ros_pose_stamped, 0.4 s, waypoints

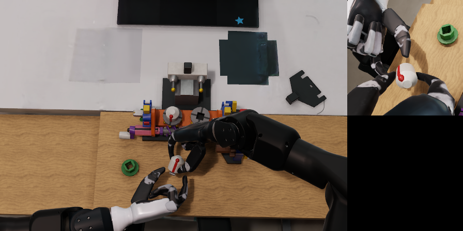R 386 10 79, -66 29 -69, 72 52 -47, 29, tips 10 91 163, 11 143 178, -5 100 117, -19 108 113, -38 117 111. L 362 18 83, 96 -22 -15, -25 -95 -20, 41, tips 10 99 159, 11 162 162, 26 112 111, 34 109 111, 57 108 108. Camera 119 -9 1117, 35 3 -94, 10 -100 0
right_pose: {position: {x: 0.3855, y: 0.0096, z: 0.0794}, orientation: {x: -0.489, y: -0.779, z: 0.056, w: 0.389}}
right_gripper: {position: 0.0291}
right_thumb: {thumb_x: 0.0104, thumb_y: 0.0911, thumb_z: 0.1627}
right_index: {index_x: 0.0105, index_y: 0.1430, index_z: 0.1776}
right_middle: {middle_x: -0.0049, middle_y: 0.1005, middle_z: 0.1175}
right_ring: {ring_x: -0.0194, ring_y: 0.1083, ring_z: 0.1131}
right_little: {little_x: -0.0383, little_y: 0.1171, little_z: 0.1105}
left_pose: {position: {x: 0.3623, y: 0.0182, z: 0.0825}, orientation: {x: 0.739, y: -0.161, z: 0.654, w: 0.008}}
left_gripper: {position: 0.0410}
left_thumb: {thumb_x: 0.0099, thumb_y: 0.0988, thumb_z: 0.1588}
left_index: {index_x: 0.0111, index_y: 0.1623, index_z: 0.1623}
left_middle: {middle_x: 0.0259, middle_y: 0.1125, middle_z: 0.1112}
left_ring: {ring_x: 0.0342, ring_y: 0.1090, ring_z: 0.1109}
left_little: {little_x: 0.0574, little_y: 0.1079, little_z: 0.1076}

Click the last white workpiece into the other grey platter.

right_pose: {position: {x: 0.4291, y: -0.0098, z: 0.1032}, orientation: {x: -0.497, y: -0.841, z: 0.016, w: 0.215}}
right_gripper: {position: 0.0120}
right_thumb: {thumb_x: 0.0104, thumb_y: 0.0909, thumb_z: 0.1628}
right_index: {index_x: 0.0106, index_y: 0.1436, index_z: 0.1777}
right_middle: {middle_x: -0.0049, middle_y: 0.1005, middle_z: 0.1173}
left_pose: {position: {x: 0.3194, y: 0.0945, z: 0.0764}, orientation: {x: 0.791, y: -0.158, z: 0.589, w: 0.054}}
left_gripper: {position: 0.0471}
left_thumb: {thumb_x: 0.0100, thumb_y: 0.0992, thumb_z: 0.1587}
left_index: {index_x: 0.0112, index_y: 0.1615, index_z: 0.1623}
left_middle: {middle_x: 0.0258, middle_y: 0.1125, middle_z: 0.1111}
